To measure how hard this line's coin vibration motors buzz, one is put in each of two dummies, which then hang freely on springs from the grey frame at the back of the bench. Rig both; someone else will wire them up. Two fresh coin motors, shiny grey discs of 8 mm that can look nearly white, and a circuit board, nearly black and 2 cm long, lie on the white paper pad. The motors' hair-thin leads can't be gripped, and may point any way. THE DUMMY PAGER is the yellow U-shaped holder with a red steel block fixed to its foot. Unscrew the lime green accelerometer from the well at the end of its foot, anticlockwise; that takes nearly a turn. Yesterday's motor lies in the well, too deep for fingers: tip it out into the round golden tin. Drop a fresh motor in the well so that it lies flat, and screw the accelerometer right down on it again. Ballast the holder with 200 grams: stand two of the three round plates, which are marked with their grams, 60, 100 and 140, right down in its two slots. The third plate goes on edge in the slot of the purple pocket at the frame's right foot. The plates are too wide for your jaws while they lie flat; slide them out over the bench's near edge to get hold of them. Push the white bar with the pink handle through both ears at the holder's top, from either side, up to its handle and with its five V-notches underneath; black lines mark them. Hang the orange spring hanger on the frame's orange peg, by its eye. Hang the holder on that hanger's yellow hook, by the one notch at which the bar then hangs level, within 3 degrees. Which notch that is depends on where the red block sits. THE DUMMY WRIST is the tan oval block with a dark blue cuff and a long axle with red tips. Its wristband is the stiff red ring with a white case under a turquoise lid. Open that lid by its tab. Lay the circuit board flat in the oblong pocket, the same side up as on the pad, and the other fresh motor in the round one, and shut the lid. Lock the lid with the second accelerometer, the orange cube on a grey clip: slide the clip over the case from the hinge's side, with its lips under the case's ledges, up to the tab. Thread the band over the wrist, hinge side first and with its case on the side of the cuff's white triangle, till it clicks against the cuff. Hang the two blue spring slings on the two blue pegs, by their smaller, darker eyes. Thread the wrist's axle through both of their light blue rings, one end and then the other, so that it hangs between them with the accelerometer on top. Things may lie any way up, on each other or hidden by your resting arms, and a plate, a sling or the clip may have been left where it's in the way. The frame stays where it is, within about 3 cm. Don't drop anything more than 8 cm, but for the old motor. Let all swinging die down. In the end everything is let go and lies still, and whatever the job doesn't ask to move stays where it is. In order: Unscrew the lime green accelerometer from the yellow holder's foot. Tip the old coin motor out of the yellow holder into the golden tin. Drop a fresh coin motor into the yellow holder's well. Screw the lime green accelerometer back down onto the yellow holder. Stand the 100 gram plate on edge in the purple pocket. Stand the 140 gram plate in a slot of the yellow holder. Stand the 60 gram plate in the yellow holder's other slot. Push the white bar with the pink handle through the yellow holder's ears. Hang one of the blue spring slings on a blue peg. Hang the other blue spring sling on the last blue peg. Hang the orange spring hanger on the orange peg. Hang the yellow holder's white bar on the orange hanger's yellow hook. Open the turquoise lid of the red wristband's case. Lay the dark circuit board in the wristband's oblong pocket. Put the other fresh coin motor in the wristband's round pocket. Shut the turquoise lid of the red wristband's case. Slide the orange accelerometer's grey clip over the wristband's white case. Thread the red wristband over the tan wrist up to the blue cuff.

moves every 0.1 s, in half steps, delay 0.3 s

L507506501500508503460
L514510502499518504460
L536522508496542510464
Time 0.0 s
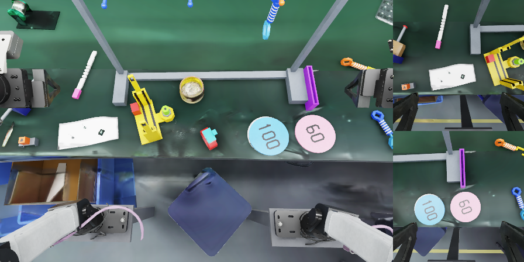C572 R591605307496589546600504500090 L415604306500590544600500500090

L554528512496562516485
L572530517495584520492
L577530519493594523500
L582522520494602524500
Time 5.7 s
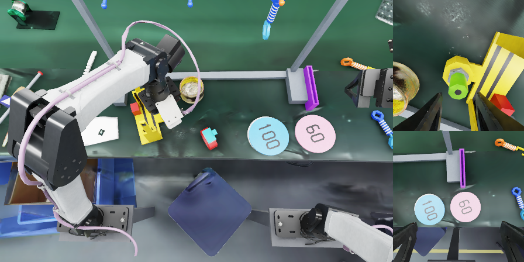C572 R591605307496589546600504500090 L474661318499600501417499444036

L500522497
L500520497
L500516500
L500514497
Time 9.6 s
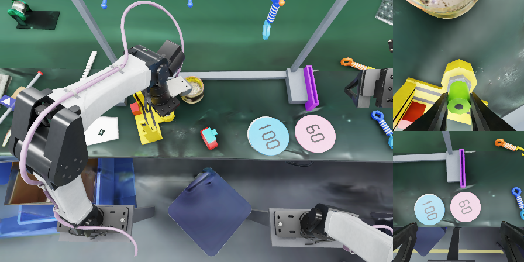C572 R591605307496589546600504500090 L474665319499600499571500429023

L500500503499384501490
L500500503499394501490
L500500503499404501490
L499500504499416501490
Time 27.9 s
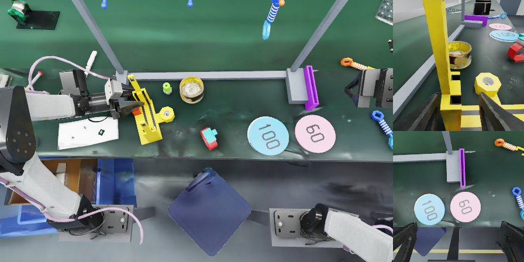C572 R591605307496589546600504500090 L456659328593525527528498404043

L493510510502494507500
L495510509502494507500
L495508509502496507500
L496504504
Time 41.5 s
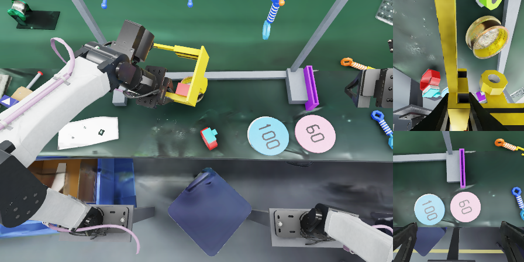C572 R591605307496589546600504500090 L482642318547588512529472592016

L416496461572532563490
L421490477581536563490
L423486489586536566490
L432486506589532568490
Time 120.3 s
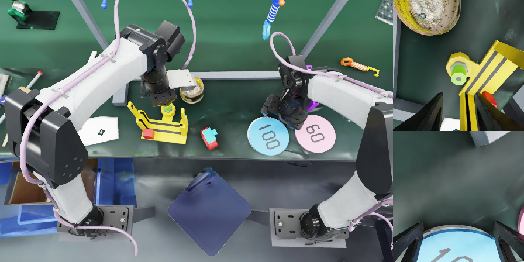C572 R567676315499600501588501452076 L475653322500600501536501407034

R499496501
hold
hold
hold
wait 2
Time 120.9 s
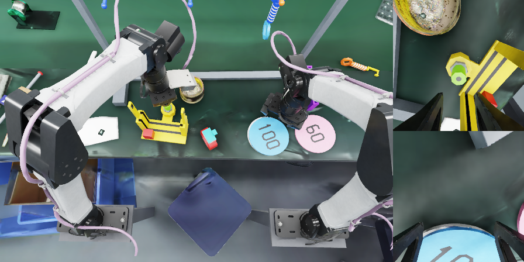C572 R567675316499600502588501452076 L475653322500600501536501407034

R497502497
R495502493
R495502490
R495502487
R494504483
R492506482
R492506482
R491506483
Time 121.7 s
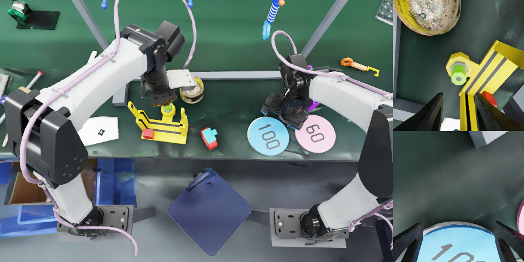C572 R567674315499600502587502452076 L475653322500600501536501407034

R491506483
R492506482
R492508482
R494508483
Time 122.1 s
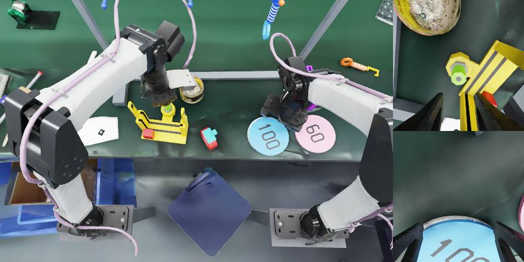C572 R566674314499600502588502452076 L475653322500600501536501407034

R495508487
R497508489
R498508490
R497508492
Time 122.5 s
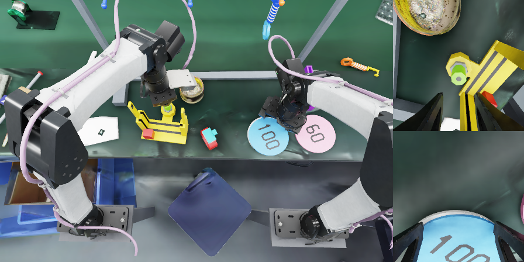C572 R565674312499600502588502452076 L475653322500600501536501407034

R498508490
R498508490
R498508490
R498508493
R500508492
R501508493
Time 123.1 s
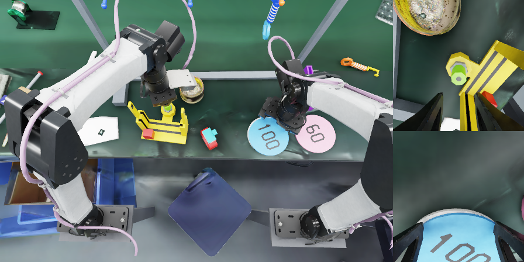C572 R564674312499600503588503452076 L475653322500600501536501407034

R501508493
R501506493
R501506493
R501506493
R501506493
R501506493
R501506493
R501506493
R503506497496500499513
R504506498496500499513
R508506500494502497508
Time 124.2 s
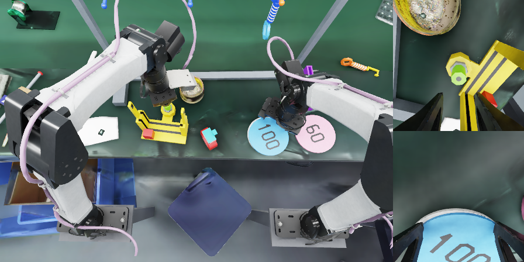C572 R564674312499600504588502452076 L475653322500600501536501407034

R513508501494502495500
R511506502494502495500
R514506505494502495500
R514506505494502495500
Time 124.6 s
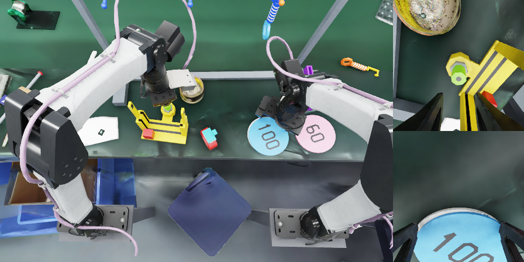C572 R563674312498600504588504453088 L475653322500600501536501407034

R513506504494502495500
R513506504496502496500
R514506505
R513506504
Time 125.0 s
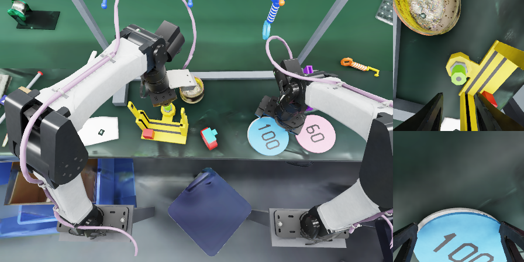C572 R563674312498600503588503452088 L475653322500600501536501407034

R513506504
R512504505
R510504504
R510504504
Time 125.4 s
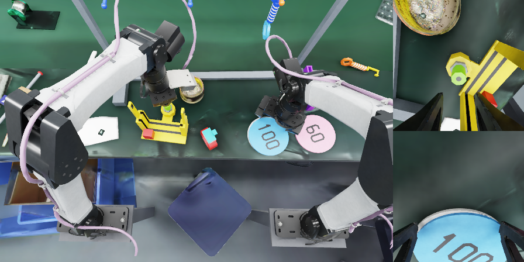C572 R563674312499600501588502452088 L475653322500600501536501407034

R510504504
R509504502
R507504504
R507504504
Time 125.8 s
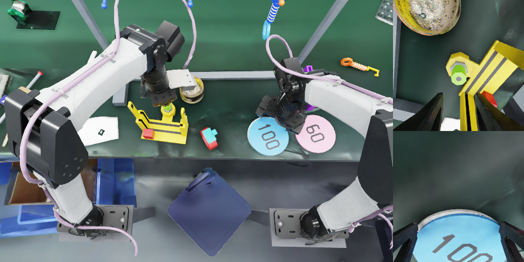C572 R564674313499600501587501452088 L475653322500600501536501407034

R507504504
R507504504
R507504504
R506504503
R506504503
R507504504
R507504504
R506504503
R506504503
R507504504
R509504505
R510504507
R510504507
R509504505
R507504507
R506504505
R506504505
R506504505
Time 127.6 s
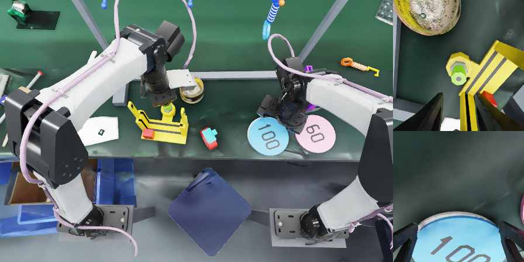C572 R565674313499600500587501451088 L475653322500600501536501407034

R506504505
R506504505
R506504505
R505504507
R504504504
R506504505
R506504505
R506504505
R504504504
R502502504
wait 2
R499498501503498497495
R499498501501498499495
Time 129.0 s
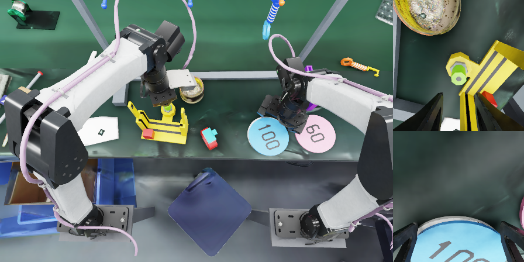C572 R566675313499600500587501451088 L475653322500600501536501407034

R501498501501498499495
R504498498500500497495
R503498497500500497495
R503498497499500499495
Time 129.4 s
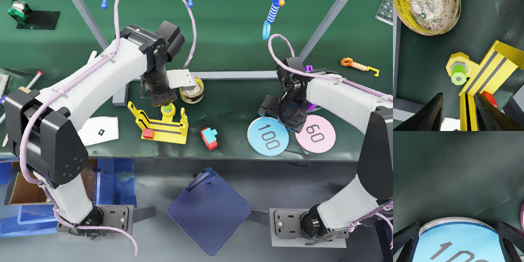C572 R566675314499600501587501451084 L475653322500600501536501407034

R504498496499500499495
R503498494499500499495
R503498494499500499495
R501498493499500499495
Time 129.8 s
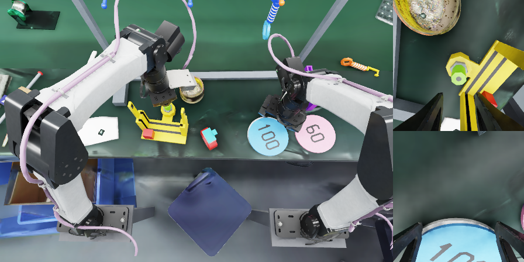C572 R566675314500600502588501452077 L475653322500600501536501407034

R501498493497500500495
R501498493497500500495
R501498493497500500495
R498498493497500500495
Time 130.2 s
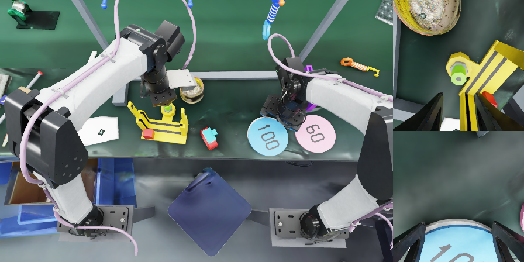C572 R566675314500600502588501452071 L475653322500600501536501407034

R498498493497500500495
R498498493497500500495
R498498496499502501495
R497498497499502501495
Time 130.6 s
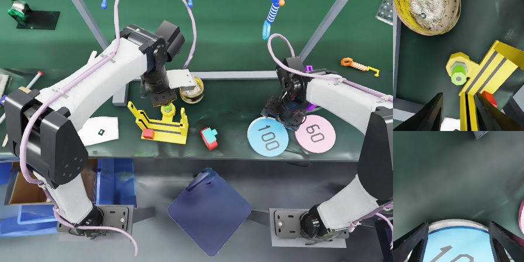C572 R566675314501600502588500452064 L475653322500600501536501407034

R497500497500500503495
R496500499500500503495
R496500502500500503495
R494500503500500503495
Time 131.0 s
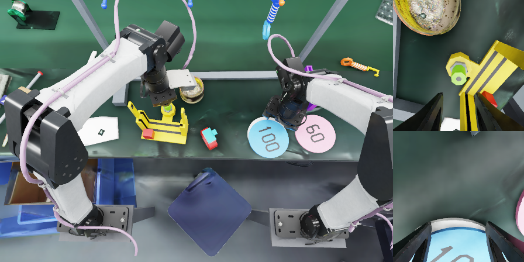C572 R567675313502600501588499452057 L475653322500600501536502407034

R496500504500500503495
R496500504503500503495
R496500507503500503495
R496500507503500503495
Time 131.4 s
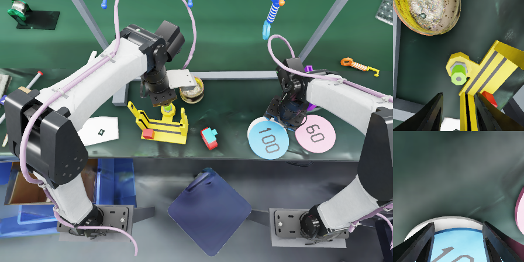C572 R567675313502600500588499452050 L475653322500600501536502407034

R496498507503500503495
R496498507503500503495
R496498507503500503495
R498498509503500503495
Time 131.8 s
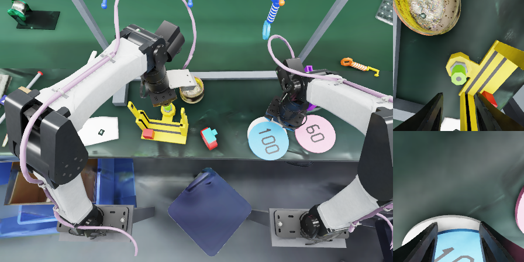C572 R566675312501600500588499452044 L475653322500600501536502407034

R498498509503500500495
R496498507503500500495
R496498507503500500495
R499498507
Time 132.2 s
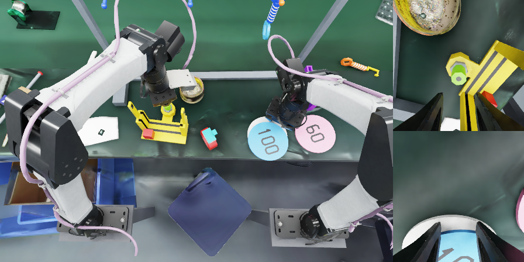C572 R566675312501600500588499452037 L475653322500600501536502407034

R499498507
R500498506
R500498506
R500498506
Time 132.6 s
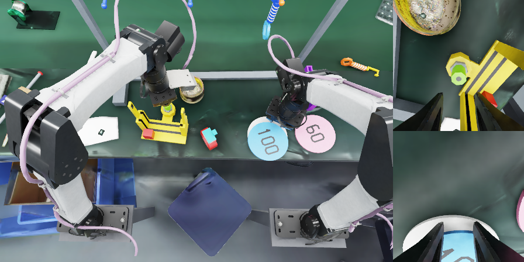C572 R566675313501600500588499452031 L475653322500600501536502407034

R499498504
R499498504
R499498504
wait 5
R500504500500500500518
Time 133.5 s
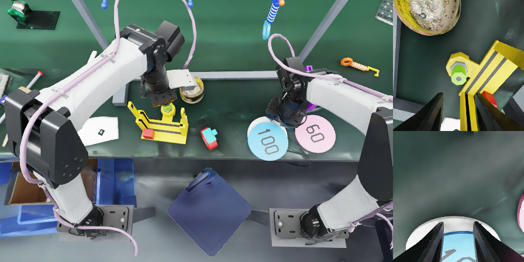C572 R566675313501600501587500452031 L475653322500600501536502407034

R501506499500500500518
R498506496500500500511
R497506489
R495506485
R495506479
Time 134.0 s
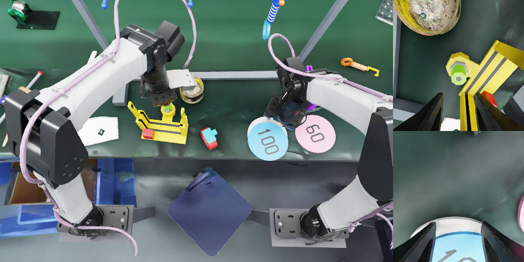C572 R566675314501600502587500451049 L475653322500600501536502407034

R496506475
R495504473
R493504469
R493504466
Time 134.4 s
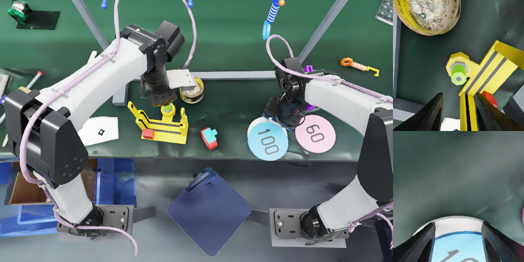C572 R565675314500600502587501451049 L475653322500600501536502407034

R493504464
R493504461494500500500
R492504458494500500500
R492504458493500502500
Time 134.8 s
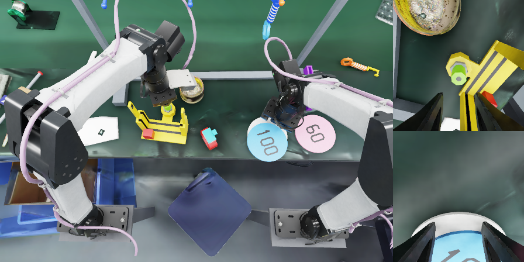C572 R564675313501600504587501451049 L475653322500600501536502407034

R492504458493500502500
R492504458493500502500
R494504459493498502500
R494504462493498502500
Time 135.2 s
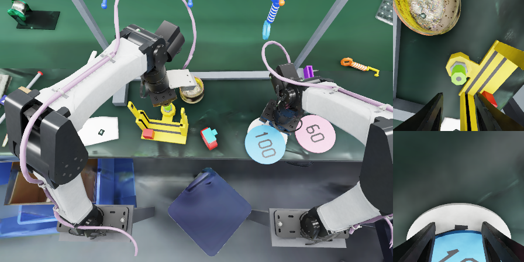C572 R562675310501600504587501451049 L475653322500600501536502407034

R497504468493500502500
R497502470493500502500
R499502472493500502500
R500502473493500502500
